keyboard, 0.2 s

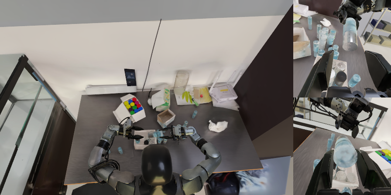R 79 892 360, -100 5 -6, -7 -25 97, 31. L -32 892 363, 98 18 -4, 1 -25 -97, 49. Camera 1092, 0 82 57, 100 0 0

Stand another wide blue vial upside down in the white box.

R> a2 r1 s1 e1 j2 x12 L> d1 r3 s2 l2
